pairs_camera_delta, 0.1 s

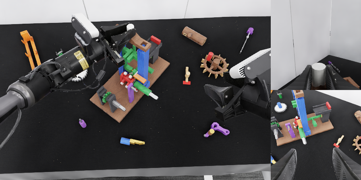R 174 -13 465, -43 -29 86, 84 -48 25, 48. L -19 -150 571, 80 -54 26, 60 70 -39, 18. Camera 704, -2 -47 -88

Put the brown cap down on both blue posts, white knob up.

R: rotation rx=-0.1 ry=+0.0 rz=+0.0 grip=+1 | L: position x=+0 y=+4 z=+7 rotation rx=-0.1 ry=-0.2 rz=+0.2 grip=-4
